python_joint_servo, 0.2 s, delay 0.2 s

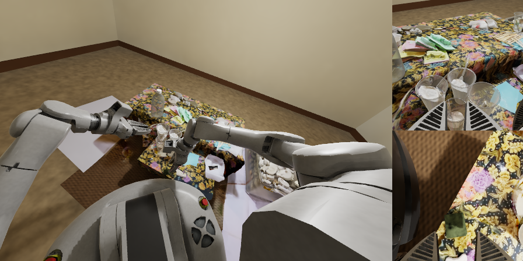R joints -16 -58 -63 -116 12 -63 43, 401 -179 65, 7 19 -98, 95 -31 1, 48. L joints 35 18 21 -108 9 48 -59, 540 -69 252, 32 -75 -58, -92 -39 0, 22. Base. Head -26 48. Camera 45 -1 767, 59 -43 -68, -37 -90 24
right.servo_j([-0.281, -1.006, -1.097, -2.033, 0.217, -1.106, 0.754])
right.gripper.move(0.048)
left.servo_j([0.614, 0.311, 0.374, -1.880, 0.161, 0.829, -1.033])
left.gripper.move(0.022)
base.move(0.000, 0.000, 0.000)
head.move(-0.455, 0.831)

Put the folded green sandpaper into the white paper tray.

right.servo_j([-0.251, -0.984, -1.134, -2.013, 0.188, -1.097, 0.776])
right.gripper.move(0.050)
left.gripper.move(0.024)
